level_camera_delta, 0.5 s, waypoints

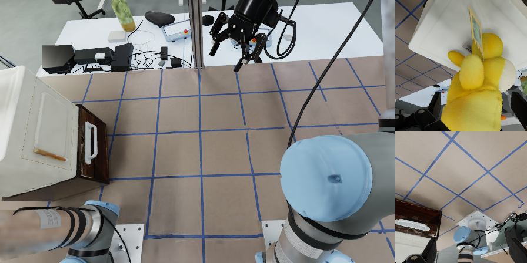R 55 335 366, -47 76 -45, 69 0 -72, 88. L -670 171 119, 35 79 50, -83 1 56, 87. Camera 792, -5 91 42, 100 5 0

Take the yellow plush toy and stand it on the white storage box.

R500500500500500500499 L499498499500500500501
